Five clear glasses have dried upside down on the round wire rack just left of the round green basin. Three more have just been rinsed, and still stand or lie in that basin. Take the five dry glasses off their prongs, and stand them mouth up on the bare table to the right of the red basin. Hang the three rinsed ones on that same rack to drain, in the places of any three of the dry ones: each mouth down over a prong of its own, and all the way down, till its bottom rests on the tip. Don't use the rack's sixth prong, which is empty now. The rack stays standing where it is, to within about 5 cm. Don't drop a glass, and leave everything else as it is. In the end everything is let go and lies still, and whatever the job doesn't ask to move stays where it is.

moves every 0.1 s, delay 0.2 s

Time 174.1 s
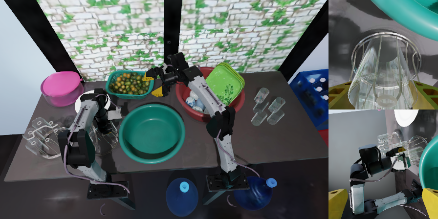C556 R476665399407534487536593490091 L413714369498600495535496407058

hold
hold
L500500501500500500516
L500500501500500500516
L500497502501500500514
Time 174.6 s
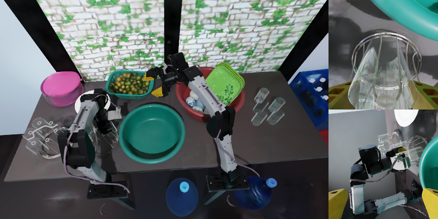C556 R476665399407534487536593490091 L414714369498600495535496406058

L500494504
L501486503
L501478504501499499500
L500461503503494498500
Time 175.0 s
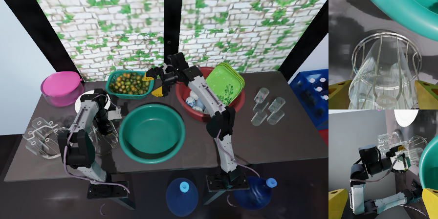C556 R476665399407534487536593490091 L414714369498600495535496406073

L499450504505489497500
L497448503510482496500
L497451503513478495500
L498460499511477495500
